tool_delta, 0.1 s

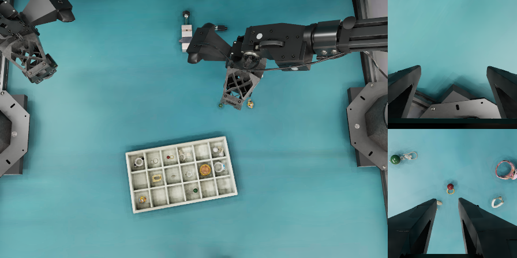R 109 744 253, 3 100 -1, 41 0 91, 19. L -328 685 283, -1 100 -1, 61 0 -80, 63. Camera 794, 0 98 20, 100 0 0

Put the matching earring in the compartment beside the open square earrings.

R501503506500501502499 L500500500500500500501
